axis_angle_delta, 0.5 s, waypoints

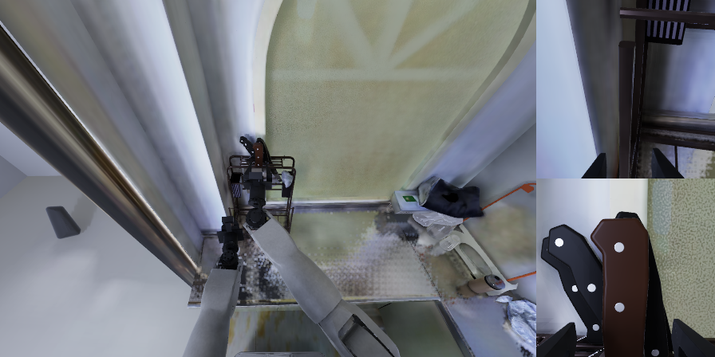R 693 96 454, 94 -2 34, -2 -100 1, 55. L 608 226 190, 96 14 -25, 14 -99 -1, 26. Base. Camera 158 60 938, 69 0 -72, 0 -100 0

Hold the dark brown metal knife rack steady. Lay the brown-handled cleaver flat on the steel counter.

right position: 2.1 -0.2 -0.3; rotation: -0.67 0.50 -0.55 0.7; gripper: 5.5
left position: 1.4 0.5 -0.1; rotation: -0.96 0.27 0.06 0.5; gripper: 2.6
